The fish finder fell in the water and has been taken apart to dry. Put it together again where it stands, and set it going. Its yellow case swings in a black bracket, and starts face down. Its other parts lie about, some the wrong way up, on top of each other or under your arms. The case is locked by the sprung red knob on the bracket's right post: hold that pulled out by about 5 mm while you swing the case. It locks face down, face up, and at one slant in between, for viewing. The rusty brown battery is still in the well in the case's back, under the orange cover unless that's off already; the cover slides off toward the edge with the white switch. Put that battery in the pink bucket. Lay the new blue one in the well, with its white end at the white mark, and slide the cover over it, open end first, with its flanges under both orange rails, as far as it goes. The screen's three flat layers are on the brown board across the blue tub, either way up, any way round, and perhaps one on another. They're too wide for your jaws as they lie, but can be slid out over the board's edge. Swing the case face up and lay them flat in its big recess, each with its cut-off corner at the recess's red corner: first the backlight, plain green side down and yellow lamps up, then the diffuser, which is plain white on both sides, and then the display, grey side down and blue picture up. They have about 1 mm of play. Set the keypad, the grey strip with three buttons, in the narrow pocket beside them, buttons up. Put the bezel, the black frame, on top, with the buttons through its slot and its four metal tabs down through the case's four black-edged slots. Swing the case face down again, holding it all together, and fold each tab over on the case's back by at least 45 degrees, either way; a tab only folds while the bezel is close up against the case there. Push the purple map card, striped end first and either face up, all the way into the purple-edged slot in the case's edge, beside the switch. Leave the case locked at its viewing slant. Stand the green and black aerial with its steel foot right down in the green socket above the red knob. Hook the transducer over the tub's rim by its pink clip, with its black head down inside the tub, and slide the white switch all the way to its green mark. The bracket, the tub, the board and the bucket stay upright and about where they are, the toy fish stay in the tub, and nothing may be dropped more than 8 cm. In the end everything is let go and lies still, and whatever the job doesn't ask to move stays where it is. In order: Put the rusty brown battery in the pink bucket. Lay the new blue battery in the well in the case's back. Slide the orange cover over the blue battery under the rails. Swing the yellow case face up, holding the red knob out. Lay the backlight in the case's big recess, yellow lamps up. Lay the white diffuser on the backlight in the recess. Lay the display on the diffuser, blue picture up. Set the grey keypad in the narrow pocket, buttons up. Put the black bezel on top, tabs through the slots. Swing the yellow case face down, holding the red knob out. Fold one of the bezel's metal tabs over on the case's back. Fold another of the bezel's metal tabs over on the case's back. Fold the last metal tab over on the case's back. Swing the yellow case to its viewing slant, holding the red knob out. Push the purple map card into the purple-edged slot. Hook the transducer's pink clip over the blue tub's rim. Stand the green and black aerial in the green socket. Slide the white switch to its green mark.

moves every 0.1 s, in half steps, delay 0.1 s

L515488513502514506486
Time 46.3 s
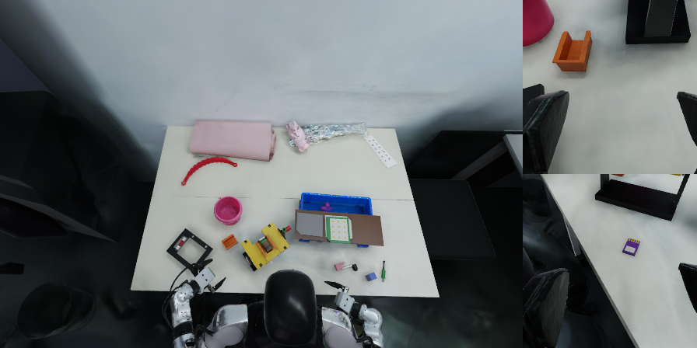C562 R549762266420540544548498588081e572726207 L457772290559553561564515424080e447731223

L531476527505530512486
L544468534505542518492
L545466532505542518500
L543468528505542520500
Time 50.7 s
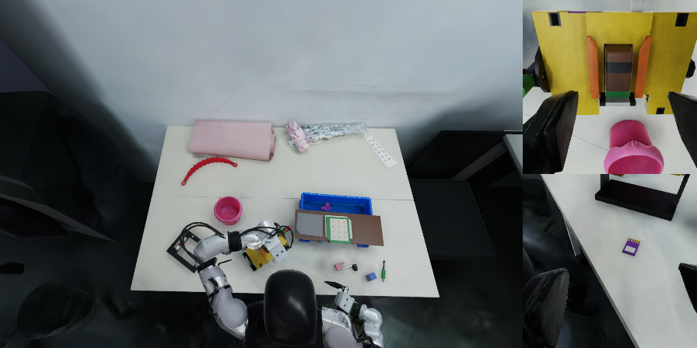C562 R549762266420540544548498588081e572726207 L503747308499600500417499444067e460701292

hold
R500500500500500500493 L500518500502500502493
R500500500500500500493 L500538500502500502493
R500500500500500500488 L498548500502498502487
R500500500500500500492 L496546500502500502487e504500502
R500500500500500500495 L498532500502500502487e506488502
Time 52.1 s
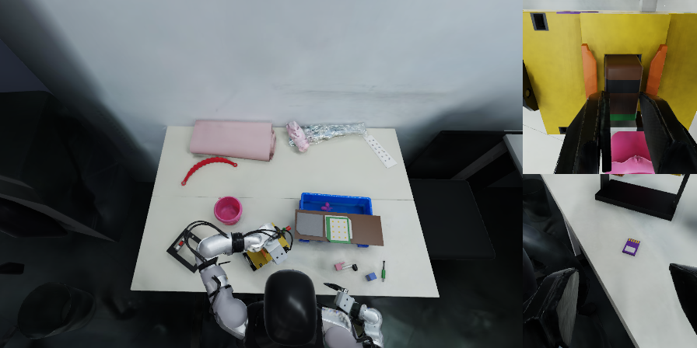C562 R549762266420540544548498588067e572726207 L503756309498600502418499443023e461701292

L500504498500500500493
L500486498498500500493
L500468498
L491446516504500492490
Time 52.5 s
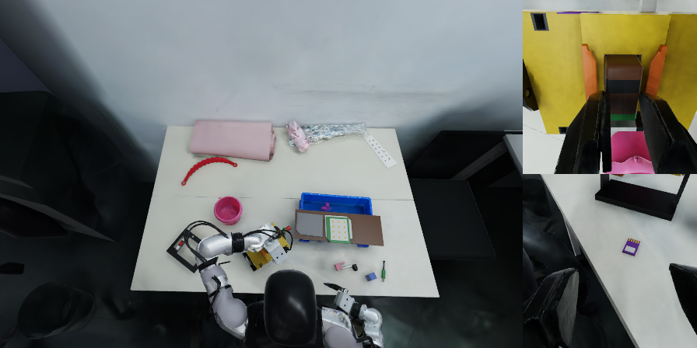C562 R549762266420540544548498588067e572726207 L503753309499600502418500443023e459698291

Re508492502 L479434533507502484490e467454477
Re508492502 L483454525505502488490e475460481
L474468543509500488490
L468488543507506486490
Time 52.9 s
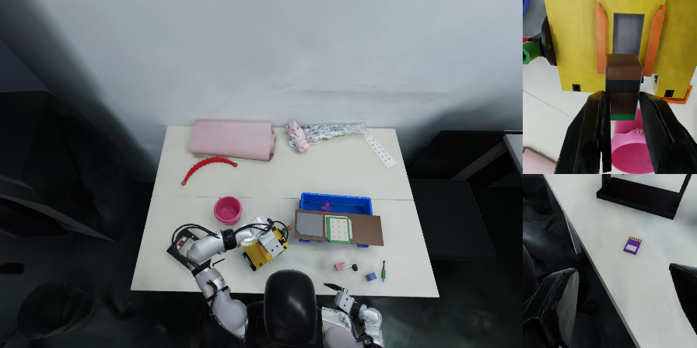C562 R549763266420540544547498588067e573725207 L499746315508600506418510444023e455694288

L459482558511504483490
R528506495498510500500 L457486562514512495490
R556514492498520498500 L451492566516516507490
R570516491498526496500 L447498564517516513490
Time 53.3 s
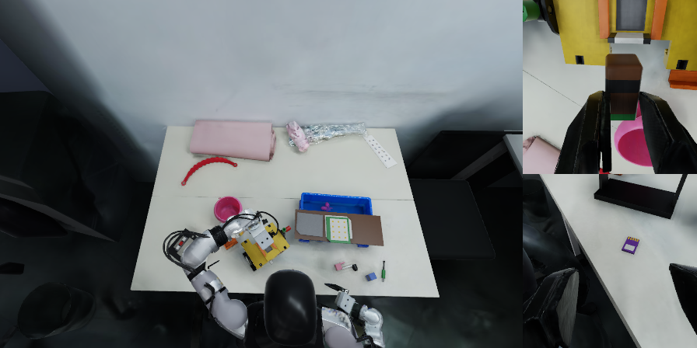C562 R553764266422540548552499586067e573725207 L493744324512598513416517449023e453695287

R574516493498528496500 L443504561515516517490
R578518493496528496500 L437510559515514521490
R578518495496528496500 L436512557515514521490
R578516499498528496500 L430516553513512521490
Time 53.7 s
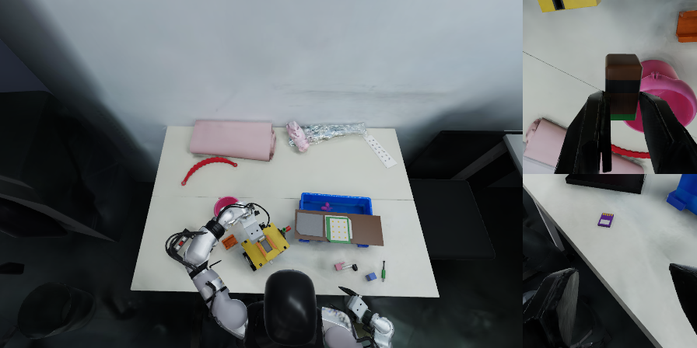C562 R566767265432543560567500575067e573726208 L483746336503597522409512459023e455696289

R578516503498528496500e519500513 L428520551511510522490
R578516505496528496500e521500517 L424522549511508522490
R580518508496528496500 L426528545511508520490
R583520510496532498500 L424536541509506520490
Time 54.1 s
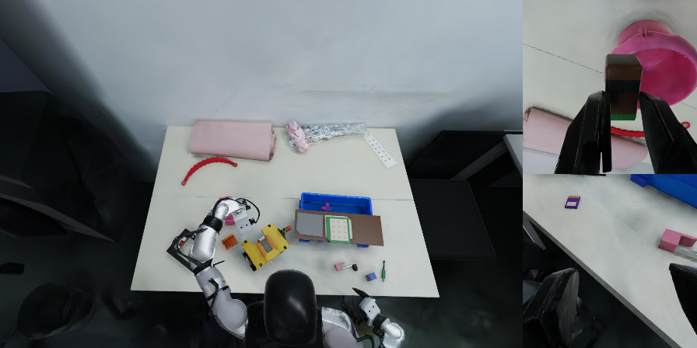C562 R577770266442544568576501565067e575727210 L474750344496596528406507465023e458698291

R581516510496530496500 L427536535507504518490
R583516512496528496500 L445548522505502514490
R583516516496528496500 L460558512502500510490
R581516516494528496500 L470560507502498510490
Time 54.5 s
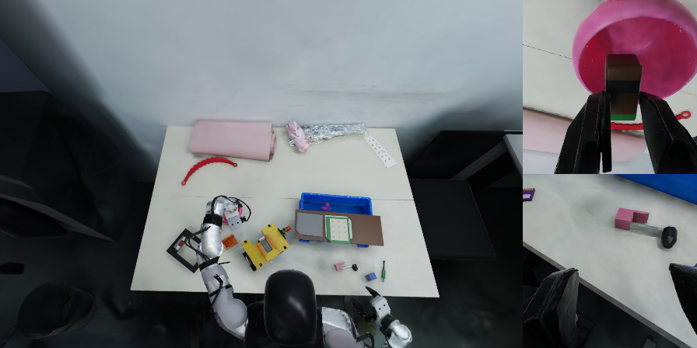C562 R592774270456546577587501549067e577730215 L467761348492595531405502469023e463702293

R554510508494518496500 L480534509502498508490
R546506508496516496500 L478524507502498506490
R542504510498514496500 L482524503502498506490
R543506512498514496500 L482528501500498506490
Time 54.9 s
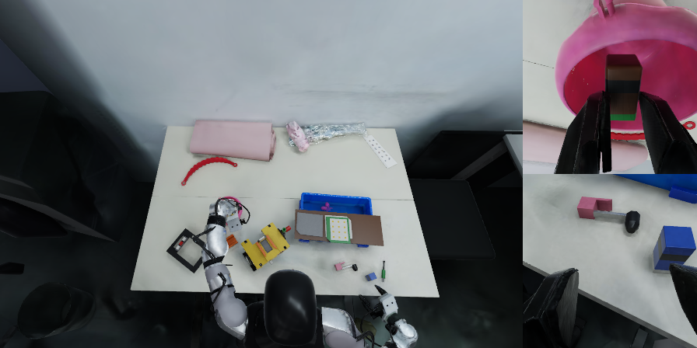C562 R598775272463548580591501541067e579732220 L466767348492594532405502469023e466707294

R538506508498512496500 L484522503502498506490
R532504507498510496500 L484516503500498506490
R528502505496508496500e515492513 L480512501500496506490
R522500505496506496500e515490511 L482508501500496506490
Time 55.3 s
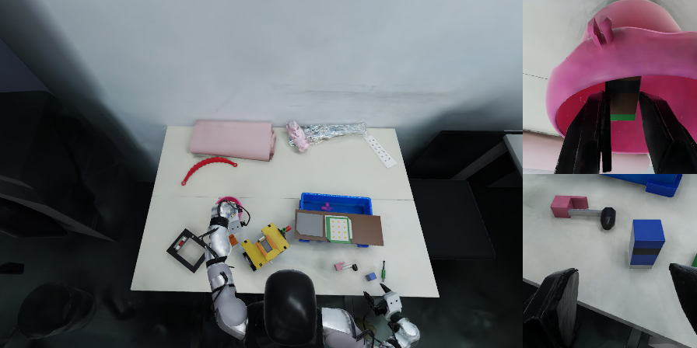C562 R602776273468549581593501536067e581732222 L467771349493594532405503469023e467709294

R520500507 L478508501500496508490
R518502505500506500500 L484508501500498506490
R520500505 L484508501500498506490
R518498503500504498500 L480504501500498508490
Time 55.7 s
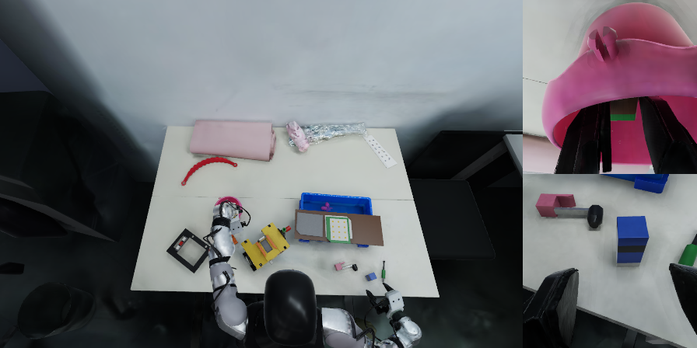C562 R605777274471549582594501533067e582732224 L466773349492594532405503468023e469711294

R514498501 L482502501500498508490
R510496502 L482498501500498508490
R506494502 L482496501500498506490
R506494504 L484496501500500506490
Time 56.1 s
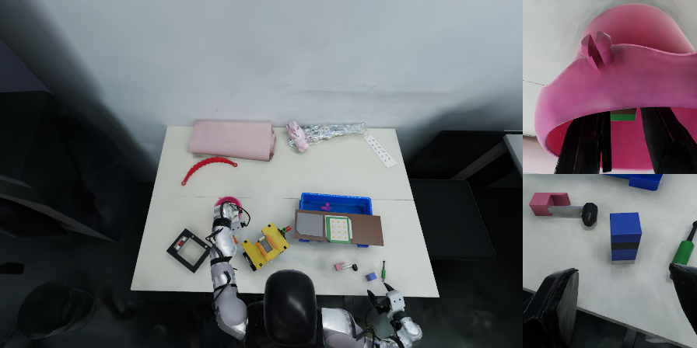C562 R606777274472549582595501532067e582732225 L466774349492594533405503468023e470712294

R506494504 L484496501500500506490
R508496504 L488496501
R506498502 L492496500
R504498500 L494496500
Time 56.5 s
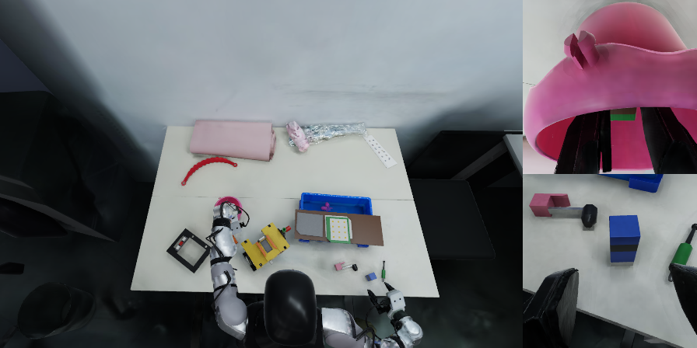C562 R606777274472549582595501532067e583732225 L464774349490594532405501468023e470712294

L498496502
L502496504
L504498502
hold
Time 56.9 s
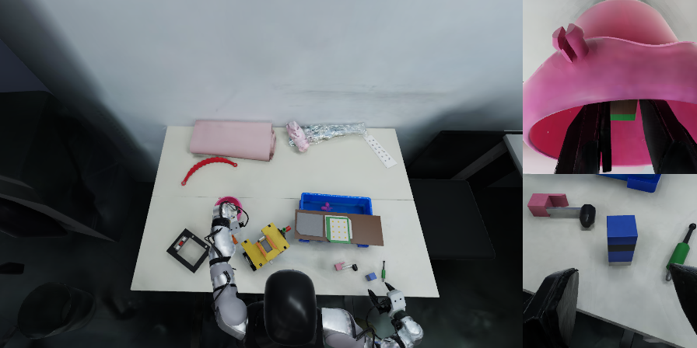C562 R606777274472549582595500532067e583732225 L464773349489594533405500468023e469711294

hold
hold
hold
hold
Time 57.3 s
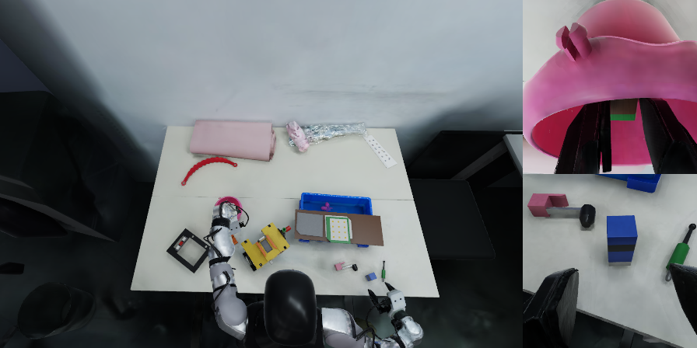C562 R607777274472549582595500532067e583732226 L464773349489594533405500469023e469711294

R497510514500500500493 L500500500500498500514
R493520528500498500493 L500500500500500500512
R489528533498498500487 L500500500498500500508
R487532525494498500487 Le512504501
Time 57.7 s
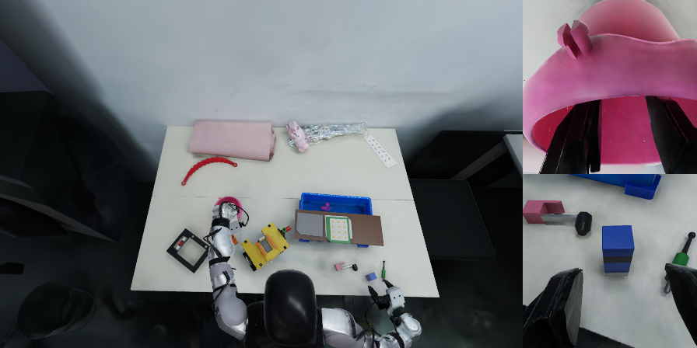C562 R606778279472548583595500532057e583733228 L464773349490594533405501468034e469711294

R487526515494498500487 L496502498
R488520511496498500487 L494500498
R490514504498500500487 L498500500
R492510500498500502487
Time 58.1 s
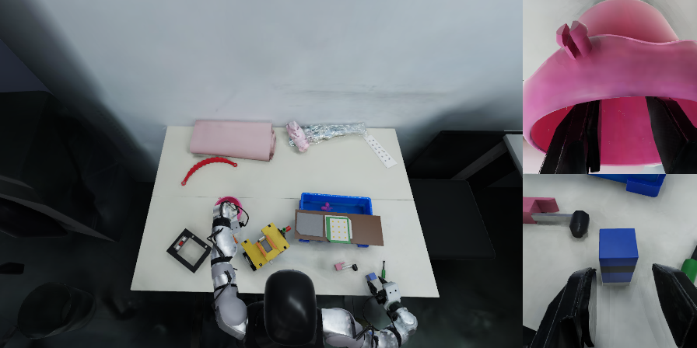C562 R606781281472549583595499532037e583735231 L464773349489594532405500468034e471712294

R492506500498498502487
R492506500498498502487
R494506500498498500487
R494504500498498500487
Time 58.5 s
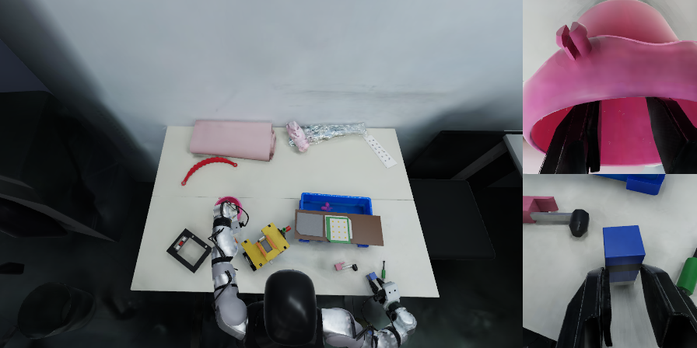C562 R605781281472549582595500532024e583735231 L464773349489594532405500468034e471712294

R496504498498498500493
R496502500500500502493
R494474500500498500493
R490444502502494498490
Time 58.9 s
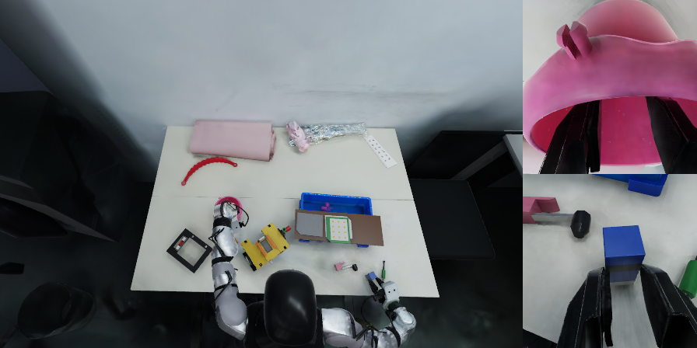C562 R605781281472550582594500533024e583734229 L464773349489594532405500468034e471712294

R490444506504494498490
R481444531518486489490
R469456529519476481490
R457458526521466473490
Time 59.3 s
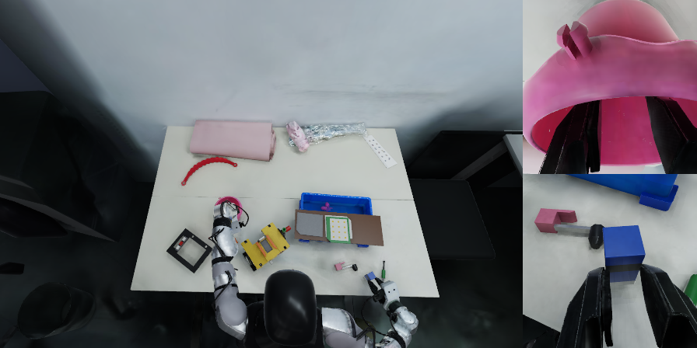C562 R600774282467549580591495541024e583730223 L464773349489594532405500468034e471712294

R453460524519462471490
R451462524521462471490
R451464522519462473490
R449466520519462473490
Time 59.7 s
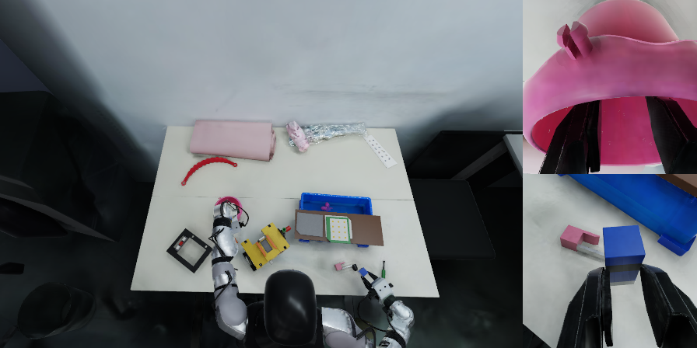C562 R592769285457547577578477558024e583728221 L464773349489594532405500468034e471712294

R451466520519462473490
R449466520521462473490
R449466520521464473490
R447466520521462473490
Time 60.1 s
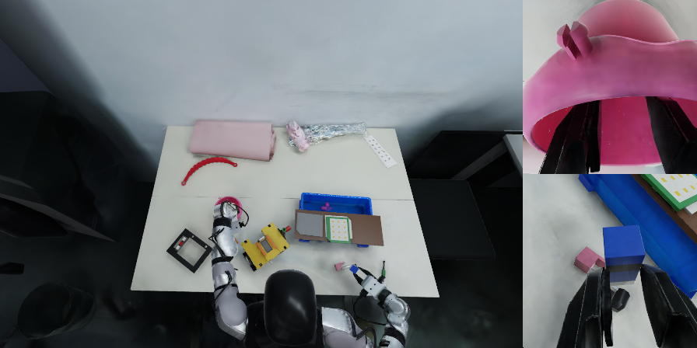C562 R583765287448547571559461570024e584727222 L464773349489594532405500468034e471712294

R449468520521462473490
R449468520521462473490 L500482500
R447468520521462473490 L500464500
R451470518519466475490 L500440498e444452490
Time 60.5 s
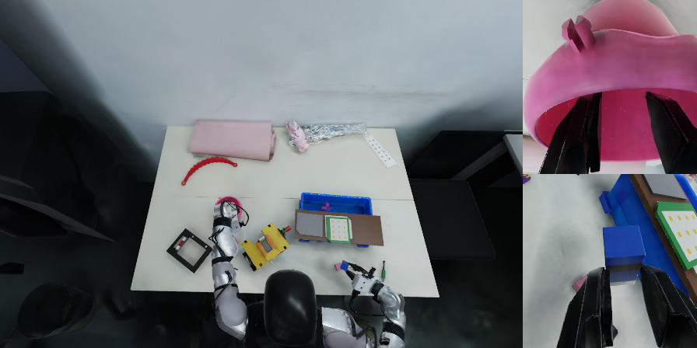C562 R574761289440550563535446577024e585727223 L464770349489594532405500469034e470709294

R455474518519468479490 L500428496e435448487
R465478516515474483490 L506438492e445456486
R461478516517472481490 L521450479500490490500
R453476516519468479490 L521456469499478488500
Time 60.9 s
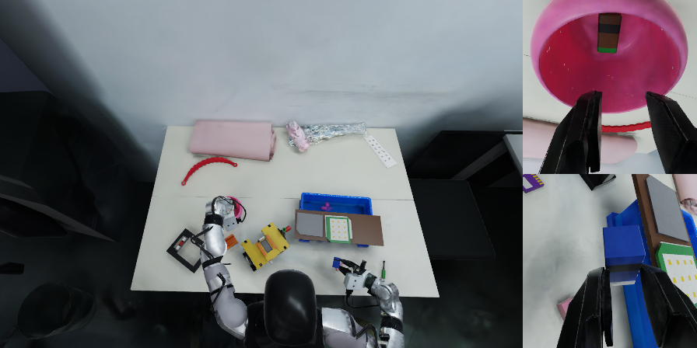C562 R567758292435552556516437576024e586727226 L462759348486594531406497466034e461703292

R447474518521462477490 L520470453499464480500
R445476516521462477490 L536486448499464478500
R445478514519462477490 L532492449499460476500
R443480513519462477490 L530490453499458476500
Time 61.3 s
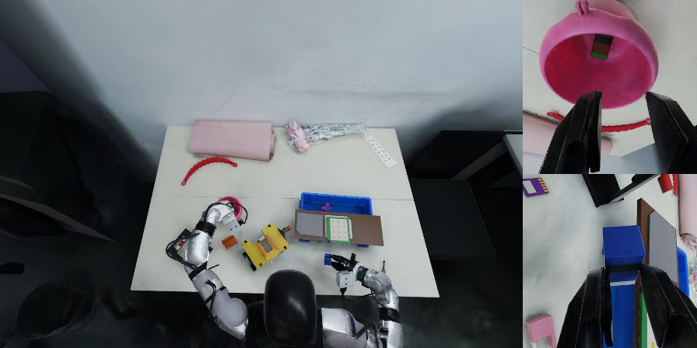C562 R558755295431555547491429569024e588727231 L463756340487595528416505446034e451700286

R443480515519462477490 L524494457497458476500
R445482514519462477490 L518496459497458476500
R445484514519462477490 L512500463495458476500
R446484512517462477490 L508502466495458476500
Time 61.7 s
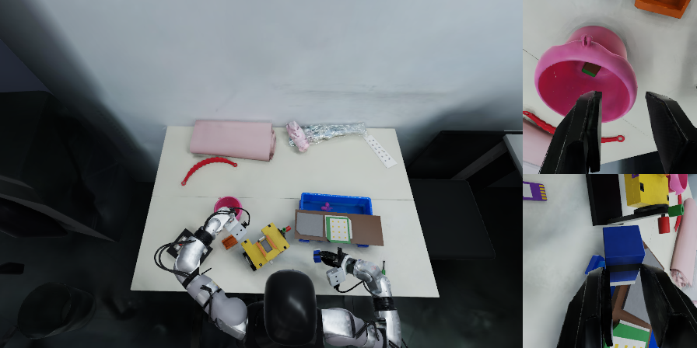C562 R549752298429560537466424556024e589727238 L464756332491597522433511426034e445700281

R446486512517464477490 L507506470495460476500
R446488510517464477490 L503506472495460474500
R446490510519464477490 L503508476495460474500
R446490510519462477490 L501508478493460474500
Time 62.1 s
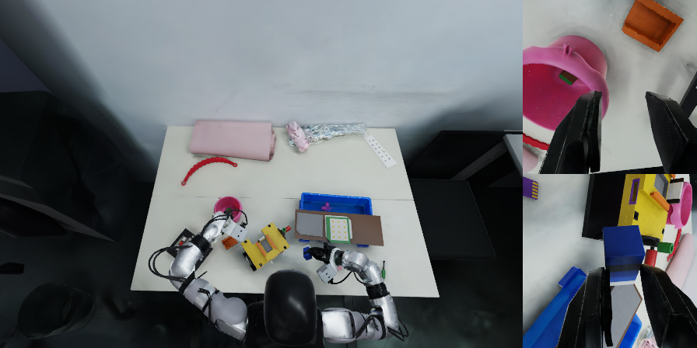C562 R540750300431566528444426538024e589728249 L463759326498599516455514412034e443701278

R446490510519462477490 L501508478493460474500
R446492510517464477490 L499508478493458474500
R446494508517464477490 L499510480495458476500
R446494508519464477490 L501510480495460476500
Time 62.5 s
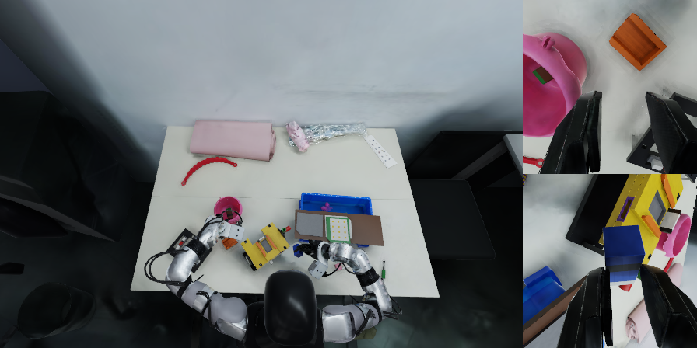C562 R531749303435573521429432516024e586727260 L461762322507599512479513403034e440701275

R448496510519464477490 L499512482495460478500
R448496510519464477490 L499512484495458478500e489516482
R448496512519464475490 L501516486495456480500e491518484
R448496512521464475490 L502514492497456482500
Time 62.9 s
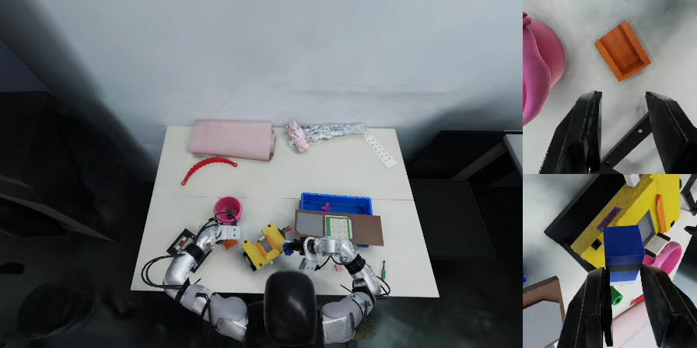C562 R522748304441579516419442492024e579726272 L460766317515598509506508400034e439703273

R450496512521464475490 L506514498499456484500
R453496514521466475490e458460556 L502520494495456486500
R454496512519468479490e460456552 L504522494495458488500
R460498512517472481490 L504520498498464490500
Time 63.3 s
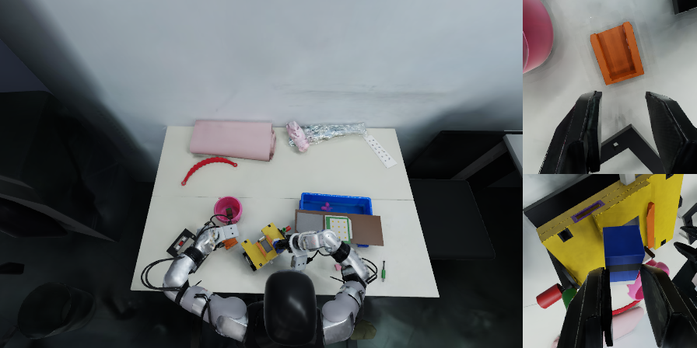C562 R514748307451586514416457468024e572723281 L460770316519598511531504405034e438706272

R464498508513476487490 L502516498498470492500
R476492507510484492490 L502508500500482494500
R482488509510488494490 L502504500500484494500
R480486509510488496490 L502504502500486494500
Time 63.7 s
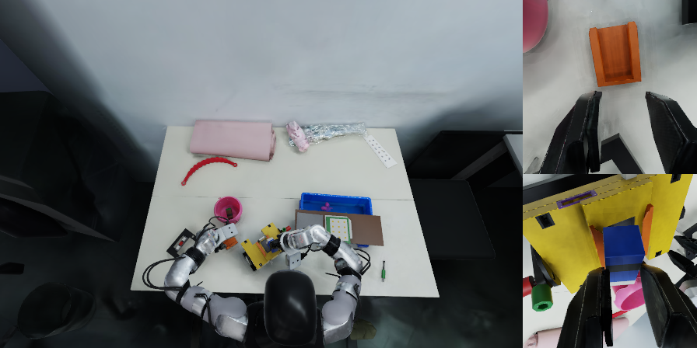C562 R510749307456589513417465458024e567718286 L460773315520597512543502410034e438708272

R478486509512486495490e483472517 L504506502500484494500
R480486509510488496490e485470515 L502506500500486496500
R482486509510490496490 L504504500500486496500
R482488507508490496490 L502504500500488496500
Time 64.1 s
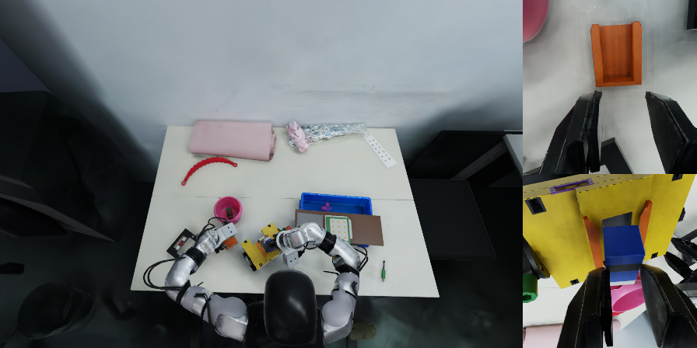C562 R507749308459590513418470451024e564716288 L459775315520597513551501414034e439709272

R480486507510490498490 L504504500500488494500
R482484507508492500490 L502502500500492496500
R488484507506496502490 L504498502500494496500
R490482506506496502490 L504496502
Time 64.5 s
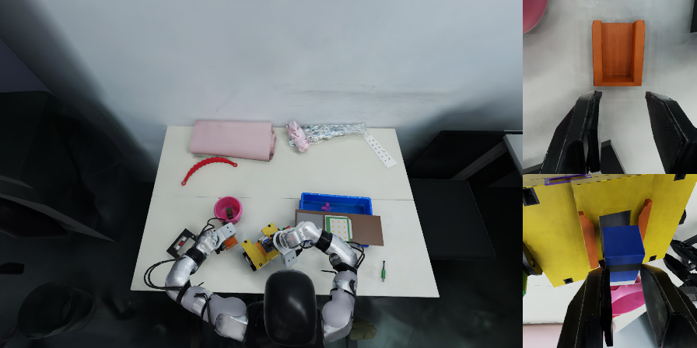C562 R506749309461591513419473448024e562715289 L459776314520597512555499416034e439709272

R490482506506496504490 L504496502
R490482504504498504490 L504494502
R490482504504498504490 L504494502
R492484504 L504496502
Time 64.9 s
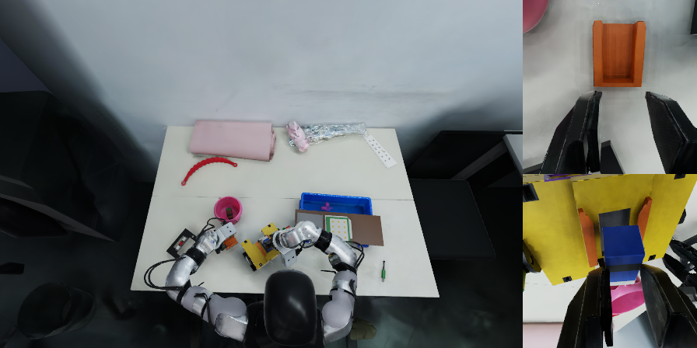C562 R505748309460591514420473446024e562714290 L460776315521597513556499417034e439709272

R494490502
R498494500
hold
hold
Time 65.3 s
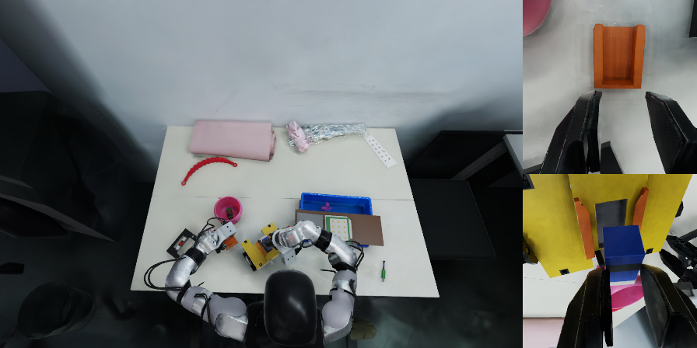C562 R505747309459590515420473446024e562714290 L460776315522597513556499417034e439709272

hold
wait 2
R502518500496502504490
R502534500492502508490
R502536504494504506490
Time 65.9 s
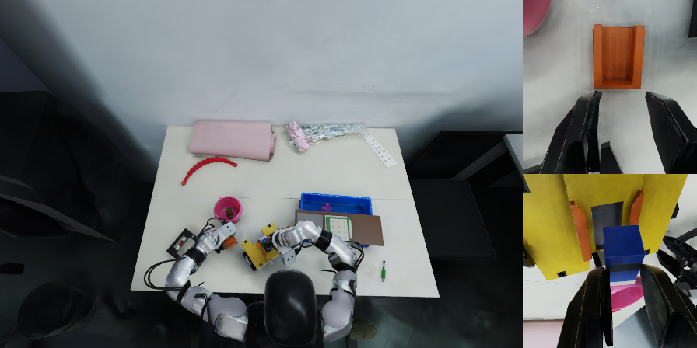C562 R505750308456589511421468448024e562716289 L460776315522597513556499417034e439709272

R502528506
R498524502
R500520502
R500512504
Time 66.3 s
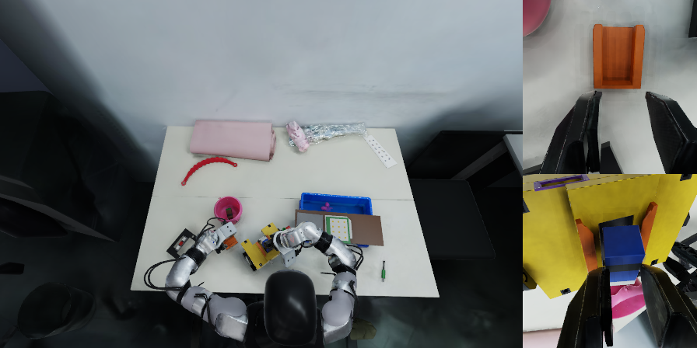C562 R505754309456589512421468449024e562718288 L460776315522597513556499417034e439709272

R502504506
R504504506
R504502506504500498490
R504502506508502494490
